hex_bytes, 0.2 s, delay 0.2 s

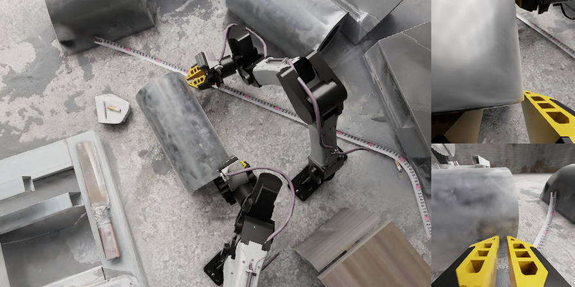R -71 907 308, -93 18 -32, -32 1 95, 10. L 38 907 41, -39 68 62, 85 0 53, 49. Camera 981, 0 99 13, 100 0 0

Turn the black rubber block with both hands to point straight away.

7FE803805800800800E4580382080781E8037DF96E
